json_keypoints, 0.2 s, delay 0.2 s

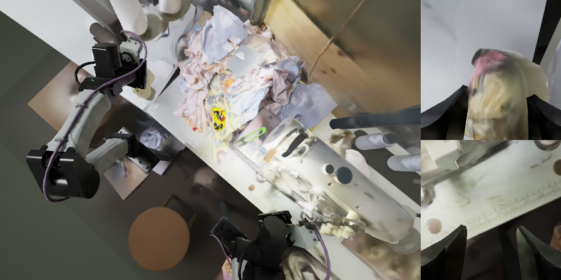R 168 -279 145, 67 -31 -67, -42 -91 0, 45. L 239 425 94, 63 26 -73, 38 -93 -1, 45. Camera 150 7 806, 11 8 -99, 65 -76 1
{"right": {"points": [87.3, -241.7, 226.2, 181.5, -249.3, 145.5, 154.2, -308.3, 145.3]}, "left": {"points": [164.0, 393.4, 181.9, 251.8, 394.5, 93.8, 227.2, 454.8, 94.2]}}

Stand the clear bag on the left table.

{"right": {"points": [87.3, -241.6, 226.3, 181.7, -248.8, 145.5, 154.1, -308.5, 145.3]}, "left": {"points": [177.9, 413.8, 166.9, 263.6, 433.6, 84.7, 256.7, 452.8, 84.7]}}
